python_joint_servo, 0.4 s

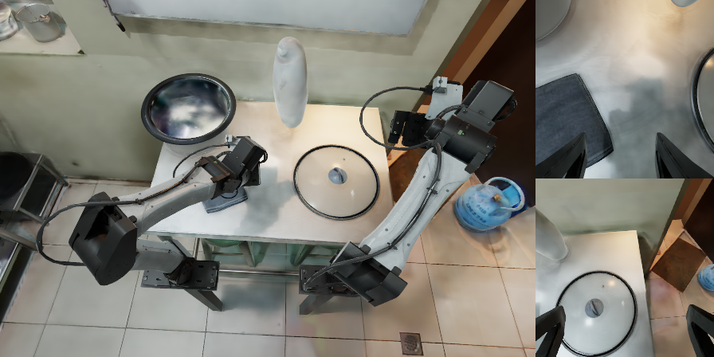R joints -37 70 94 -69 -24 -22, 272 -341 362, 75 -7 -65, -9 -100 0, 98. L joints -40 73 48 -31 -18 -39, 275 51 128, 59 -10 -80, 1 -99 14, 55. Camera -169 -19 877, 49 1 -87, 4 -100 2
right.servo_j([-0.641, 1.225, 1.637, -1.209, -0.410, -0.382])
right.gripper.move(0.098)
left.servo_j([-0.706, 1.278, 0.831, -0.546, -0.313, -0.674])
left.gripper.move(0.055)

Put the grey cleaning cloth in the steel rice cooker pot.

left.servo_j([-0.361, 1.113, 0.656, -0.769, -0.375, -0.789])
left.gripper.move(0.044)
